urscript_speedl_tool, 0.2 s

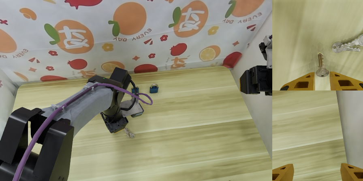R 326 447 302, 2 91 41, 100 0 -4, 54. L -70 660 283, 4 100 4, 46 2 -89, 14. Camera 695, 0 84 54, 100 0 0

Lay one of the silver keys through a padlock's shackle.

speedl(in_tool([0.000, 0.000, 0.000, 0.00, 0.00, 0.00]), a=5) # right
rq_move(105) # right
speedl(in_tool([0.044, -0.061, -0.010, 0.25, 0.25, -1.40]), a=5) # left
rq_move(229) # left
